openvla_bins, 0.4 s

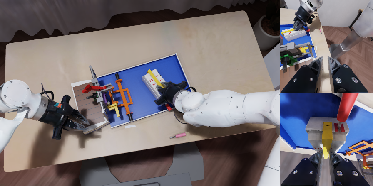R 85 -35 993, -37 -35 86, -83 55 -14, 13. L -191 113 806, 67 40 62, -8 87 -48, 10. Camera 999, 0 -32 -95

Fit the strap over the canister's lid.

128 128 128 129 129 128 83 128 128 128 128 128 128 31
